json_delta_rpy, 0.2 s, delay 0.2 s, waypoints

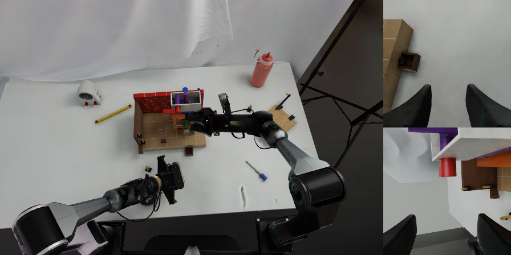R 337 -15 249, 18 95 -27, -3 -26 -96, 61. L 200 39 90, 39 -50 -78, -92 -25 -30, 34. Camera -7 -10 940, 42 0 -91, -3 -100 -1

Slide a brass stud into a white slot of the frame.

{"right": {"position": {"x": 0.4, "y": 0.2, "z": 0.0}, "rotation": {"roll": 0.0, "pitch": -0.2, "yaw": 0.1}, "grip": 0.62}, "left": {"position": {"x": -4.5, "y": 20.1, "z": -10.0}, "rotation": {"roll": 15.0, "pitch": -4.9, "yaw": -15.0}}}
